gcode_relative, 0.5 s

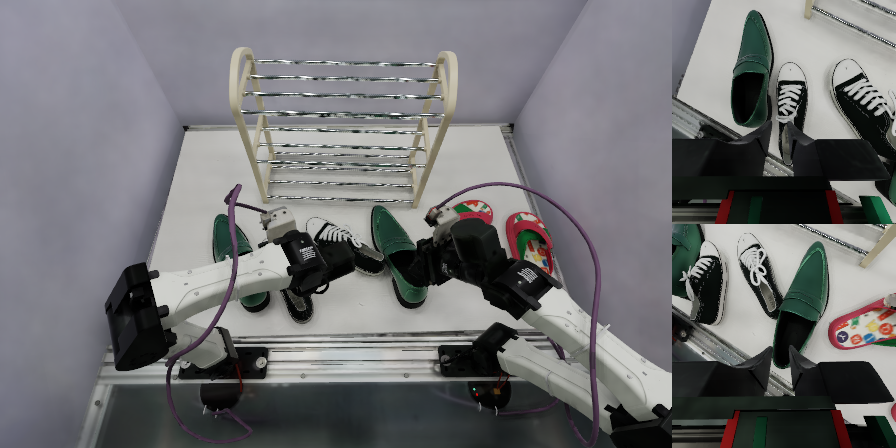R 185 -145 147, 56 50 -67, 49 -84 -22, 29. L 187 169 147, 62 43 -66, 47 -88 -13, 24. Camera -115 41 855, 50 0 -86, -1 -100 0

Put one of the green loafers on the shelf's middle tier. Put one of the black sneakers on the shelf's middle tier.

T1 G91 G1 X-10.3 Y9.8 Z-8.3 A-0.5 B0.0 C4.9 S28.1
T2 G91 G1 X-18.8 Y-18.9 Z-18.4 A5.1 B5.6 C0.8 S23.3
